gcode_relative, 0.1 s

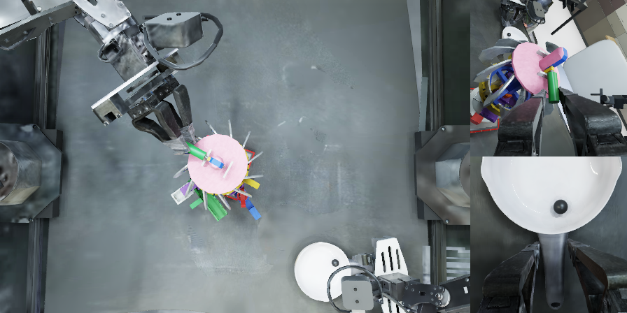R -193 -252 26, -4 28 -96, 99 11 -1, 30. L 40 73 281, -74 -56 -36, -61 35 71, 11. Camera -4 6 721, 6 0 -100, 0 -100 0

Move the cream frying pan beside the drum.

T1 G91 G1 X0.0 Y0.0 Z0.0 A0.0 B0.0 C0.0 S0.0
T2 G91 G1 X-1.0 Y0.0 Z1.5 A-0.3 B0.1 C0.0 S0.0
